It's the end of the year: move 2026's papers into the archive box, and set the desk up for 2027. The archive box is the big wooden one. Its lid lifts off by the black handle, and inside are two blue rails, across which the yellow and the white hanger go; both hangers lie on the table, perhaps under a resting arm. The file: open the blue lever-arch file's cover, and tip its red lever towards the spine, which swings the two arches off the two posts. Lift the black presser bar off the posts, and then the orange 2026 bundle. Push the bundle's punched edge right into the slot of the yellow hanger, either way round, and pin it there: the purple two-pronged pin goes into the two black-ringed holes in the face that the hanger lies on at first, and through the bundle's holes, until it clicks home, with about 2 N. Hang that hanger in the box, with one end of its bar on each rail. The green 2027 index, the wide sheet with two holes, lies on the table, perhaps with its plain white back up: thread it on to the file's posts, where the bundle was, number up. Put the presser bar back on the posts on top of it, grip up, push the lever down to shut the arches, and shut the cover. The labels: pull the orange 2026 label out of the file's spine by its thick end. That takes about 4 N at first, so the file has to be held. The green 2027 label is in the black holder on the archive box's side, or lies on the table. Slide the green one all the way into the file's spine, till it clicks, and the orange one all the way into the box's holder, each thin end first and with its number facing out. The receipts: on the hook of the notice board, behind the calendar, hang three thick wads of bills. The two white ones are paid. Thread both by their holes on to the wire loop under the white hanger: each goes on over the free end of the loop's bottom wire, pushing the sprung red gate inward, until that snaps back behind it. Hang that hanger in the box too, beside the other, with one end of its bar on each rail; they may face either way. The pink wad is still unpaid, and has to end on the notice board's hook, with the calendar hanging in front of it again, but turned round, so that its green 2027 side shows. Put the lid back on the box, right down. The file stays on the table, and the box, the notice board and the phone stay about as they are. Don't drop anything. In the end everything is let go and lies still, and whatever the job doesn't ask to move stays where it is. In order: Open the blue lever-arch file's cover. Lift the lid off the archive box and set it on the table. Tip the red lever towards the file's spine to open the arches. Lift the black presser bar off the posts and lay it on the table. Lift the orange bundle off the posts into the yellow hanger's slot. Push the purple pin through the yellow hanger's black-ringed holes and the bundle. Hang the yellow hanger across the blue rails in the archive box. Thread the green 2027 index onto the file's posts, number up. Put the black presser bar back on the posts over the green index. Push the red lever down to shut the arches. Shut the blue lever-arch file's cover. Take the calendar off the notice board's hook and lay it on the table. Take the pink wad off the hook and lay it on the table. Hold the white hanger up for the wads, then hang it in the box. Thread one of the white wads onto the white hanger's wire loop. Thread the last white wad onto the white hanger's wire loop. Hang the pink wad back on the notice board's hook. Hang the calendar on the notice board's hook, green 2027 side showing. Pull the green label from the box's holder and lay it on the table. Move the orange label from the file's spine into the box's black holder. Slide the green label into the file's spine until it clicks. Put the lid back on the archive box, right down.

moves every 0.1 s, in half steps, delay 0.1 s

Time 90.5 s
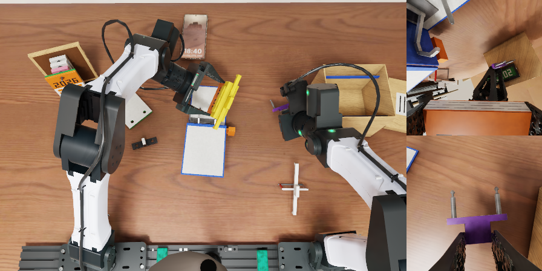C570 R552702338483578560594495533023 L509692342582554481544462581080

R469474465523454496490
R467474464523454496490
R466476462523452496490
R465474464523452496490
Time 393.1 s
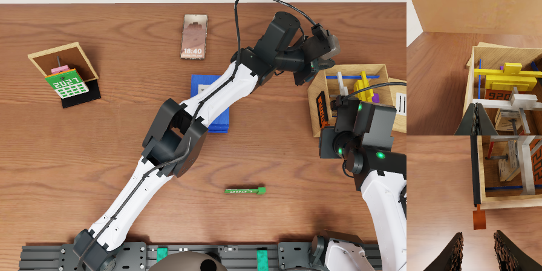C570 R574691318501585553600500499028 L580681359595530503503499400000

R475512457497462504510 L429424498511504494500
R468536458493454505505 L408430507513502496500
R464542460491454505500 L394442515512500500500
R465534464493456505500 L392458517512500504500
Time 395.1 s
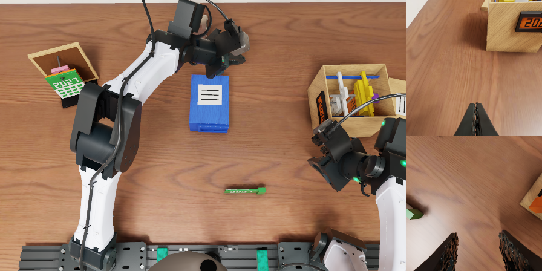C570 R563690305465584541575500566038 L524685364585552507506504400000

R482502487503470507500 L425474486512506502500
R480502487505468507500 L426474484514508502500
R478502484503466507500 L423480473510508504500
R475504480503464507500 L410484469509508506500
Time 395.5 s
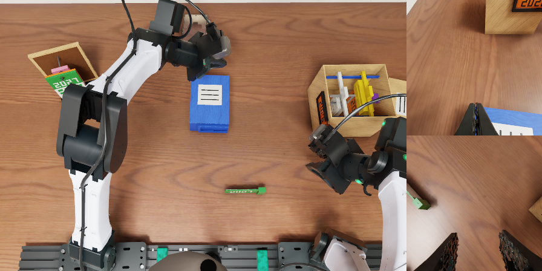C570 R561691302459584535565500576038 L513687363582557507505505400000

R480502487503472507500 L429478478512506500500
R478502486505472507500 L431480476512506502500
R474504484503470507500 L427488466509506506500
R471506481501464508500 L415492462509506510500
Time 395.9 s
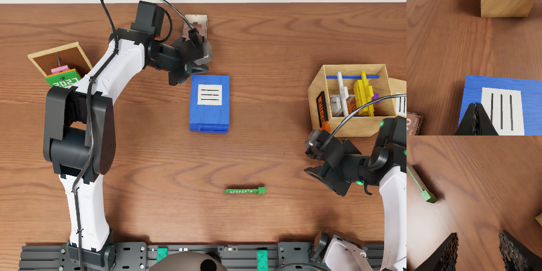C570 R559691300455584530554498584038 L502689360579561506504505400000

R472504483501468508500 L426490472511506506500
R471510479501468508500 L429494466511506506500
R466514472498466510500 L429502452507508505500
R461522463496462512500 L422506443505508507500
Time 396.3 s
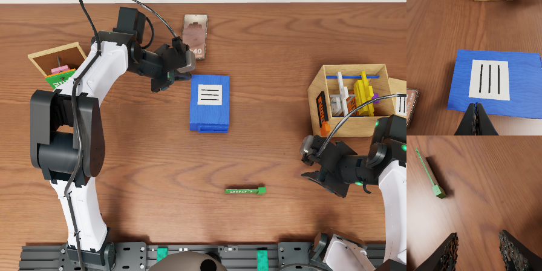C570 R556693298451584523541498591038 L491691355576565504502504400000

R467520468496470512500 L440500460509506506500
R467526466497470508500 L455510456510508504500
R464536460493466507500 L463524443508508503500
R463546451491464505500 L462536435506508503500
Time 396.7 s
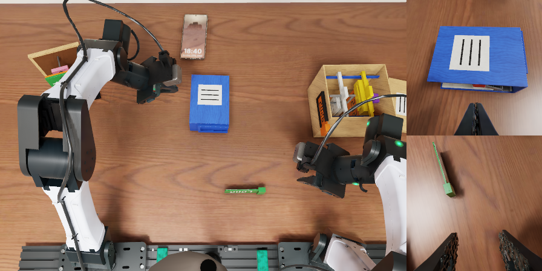C570 R553694296448584516526498597038 L483695348574568501499503400000

R459556451489464504500 L483544442504506503500
R457558454489468504500 L504542454502504500500
R459556457487474504500 L517536458500504500500
R464550458487480504500 L521530461496504499500
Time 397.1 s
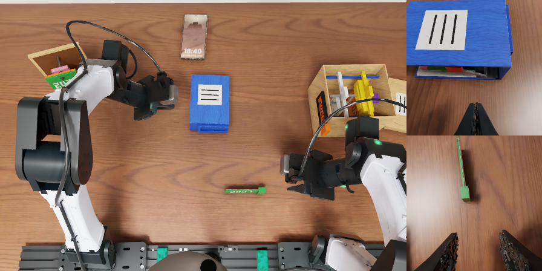C570 R547701292446584506508498600038 L480705342572569500496504400000

R472542461487486504500 L520526463494502499500
R474538463487492506500 L518520466494500499500
R475534467487498506500 L514518466492498499500
R477530470485500508500 L513514468492498501500
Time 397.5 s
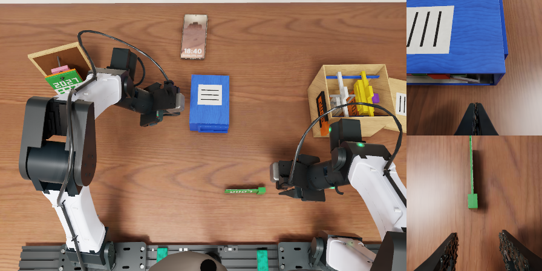C570 R543706291446584502499497600038 L484709339572570499494504400000

R481524468485502508500 L509508471494498499500
R482520475487502508500 L504504474494498499500
R483516481491502507500 L500502476494498499500
R482516485491502507500 L500502476494500501500
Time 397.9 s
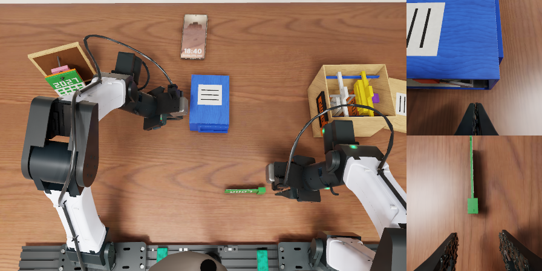C570 R541708291446584502498497600038 L485710337571570498495502400000

R483516483491502507500 L502502474494500501500
R485516479489502508500 L502502476
R486516473487502508500 L500500476
R489516470487500508500 L498500477
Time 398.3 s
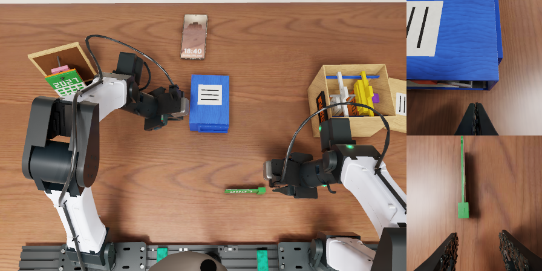C570 R540708294447584504499494600038 L485711337570571497495501400000

R489514470487500508500 L498500477
R489514470487500508500 L500500478
R489514470487500508500 L501496484
R492510476489500506500 L501490492
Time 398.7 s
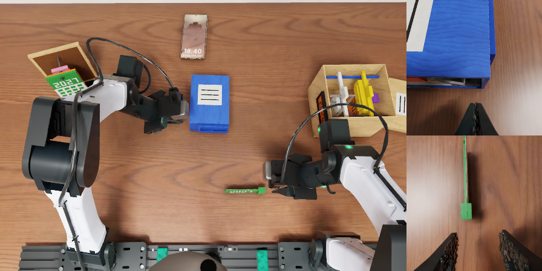C570 R540709292446584502499497600038 L485712335570571496495499400000

R494504487495500503500 L502488498
R495502493 L502488500
R497500495 L502494498
hold
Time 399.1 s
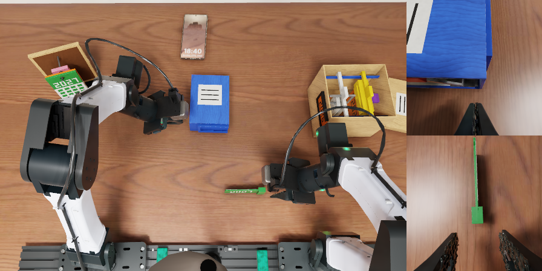C570 R539710290444583499499500600038 L485711334570571496495499400000

hold
hold
hold
R496510501500502500500 L510500502
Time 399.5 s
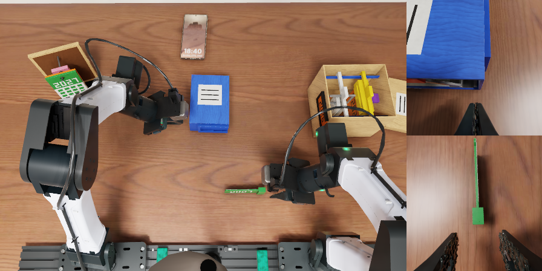C570 R539710290444583499499501600038 L485711334571571496495499400000

R490520500 L520500503500502500500
R486526498 L524500502
R485526495496504501500 L521500506
R489520494494504501500 L515500509
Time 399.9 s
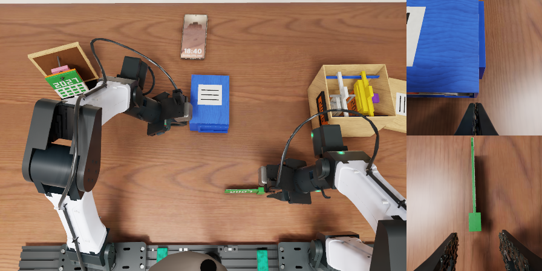C570 R537712291444583502499497600038 L488711333571570494494498400000

R493518495494504499500 L509500510
R494518497494504497500 L502500511
R497516495494504497500 L500500510
R499516496494502497500 L500500510
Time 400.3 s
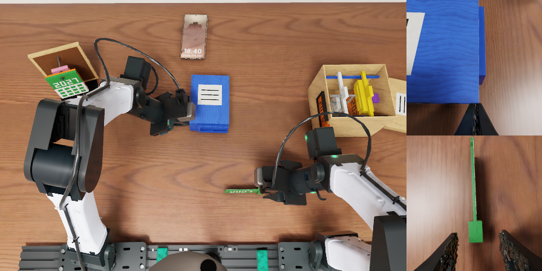C570 R535715290444583502500498600038 L489711333571570494494498400000

R498518498 L500500510
R498514498 L500500510
R499510496496502499500 L499502508
R500506498 L499500508
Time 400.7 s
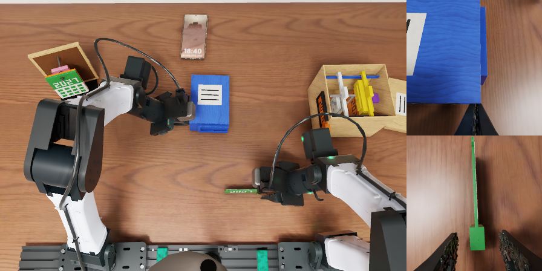C570 R534716290444583501500499600038 L489711333571570494494498400000

R500506498 L499500506
R502504498 L499500506
R502504498 L499502506
R502504498 L499502506
